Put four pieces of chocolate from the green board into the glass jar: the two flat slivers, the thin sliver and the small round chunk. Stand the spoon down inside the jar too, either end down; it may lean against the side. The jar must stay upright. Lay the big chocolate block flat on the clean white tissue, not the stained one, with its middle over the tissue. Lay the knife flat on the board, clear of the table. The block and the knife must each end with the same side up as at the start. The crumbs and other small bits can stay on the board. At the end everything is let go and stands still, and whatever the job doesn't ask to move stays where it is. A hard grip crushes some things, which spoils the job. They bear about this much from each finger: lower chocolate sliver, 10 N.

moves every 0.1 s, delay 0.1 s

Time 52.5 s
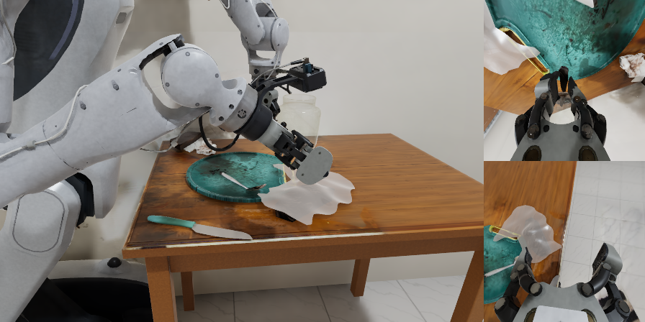C522 R533556373578559521525500403121e413551348 L515568456498600500416498554014e470444478

L511437512500501498500
L508462507e485478499
L504486502e494491494
hold
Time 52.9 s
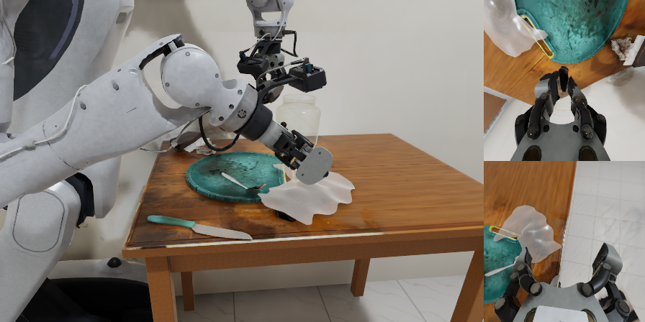C522 R533556373578559521525500403121e413551348 L518549459500600500416500555014e463433481

hold
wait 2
L503500502e501502500
L512500508499499500500e504505501
L524500518498498499500e506509502
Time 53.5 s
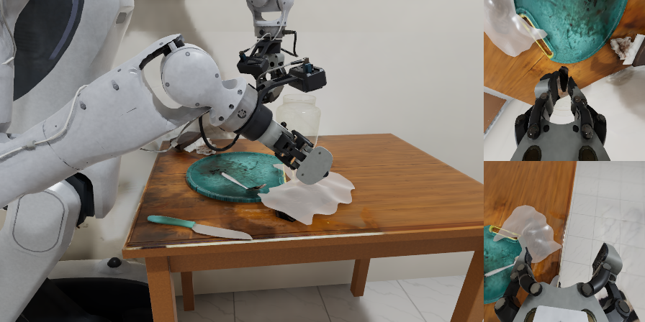C522 R533556373578559521525500403121e413551348 L519549460500600499416500554014e463433480

L532499529497498498500e509512503
L536497537498498498500e510515504
L536495544e511517505
L534494548501500499500e511519505
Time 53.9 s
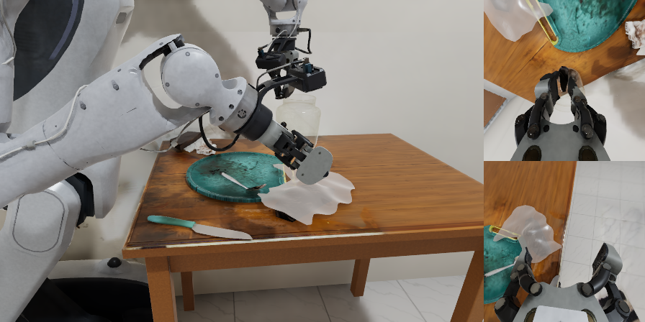C522 R533556373578559521525500403121e413551348 L531548471501600495415503553014e466438482

L528492549502501499500e510518505
L521491546503501500500e509517505
L515491540503501501500e508516504
L510492531503501502500e506513503
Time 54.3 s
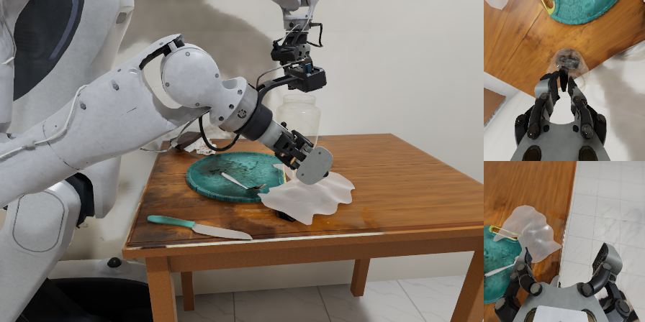C522 R533556373578559521525500403121e413551348 L540544488501600497416502555014e470444483

L506495520503501501500e504509502
L503499508e502504501
L501500502
hold
